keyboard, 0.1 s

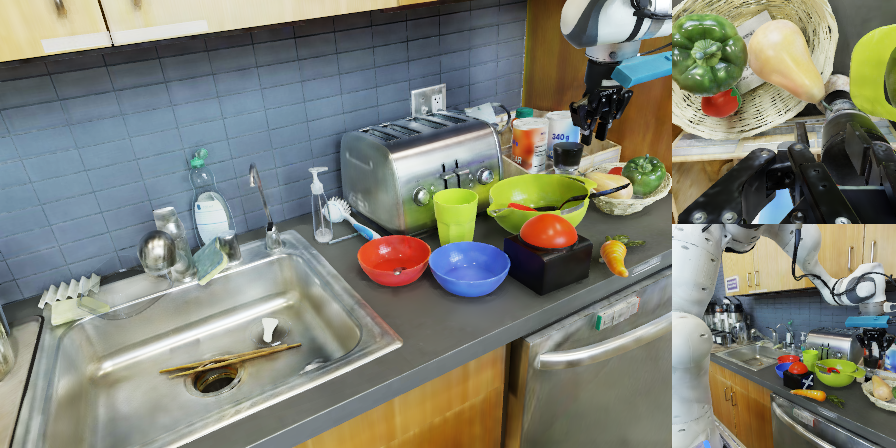R 511 313 940, 2 99 16, -95 7 -31, 34. Camera 481, -5 43 90, 99 12 0

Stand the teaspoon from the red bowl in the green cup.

> a11 s8 e1 x1
